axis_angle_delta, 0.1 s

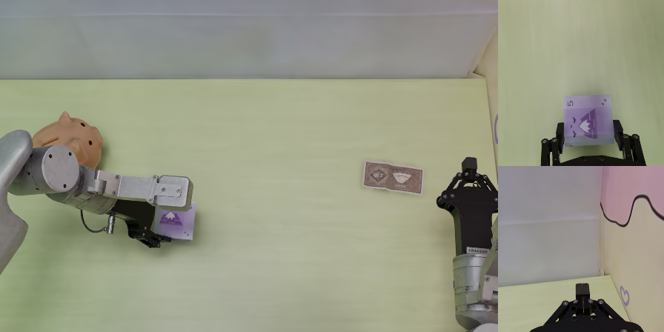R 422 -259 200, 99 -8 -10, -8 -100 0, 0. L 372 189 77, -3 -51 -86, -100 7 -1, 61. Camera 157 52 1027, 30 0 -95, 1 -100 0

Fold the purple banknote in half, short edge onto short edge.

right position: 0.2 -0.2 0.3; rotation: -0.27 -0.92 -0.27 0.3
left position: -1.3 5.6 -1.8; rotation: 0.15 0.14 -0.98 3.6; gripper: 5.8
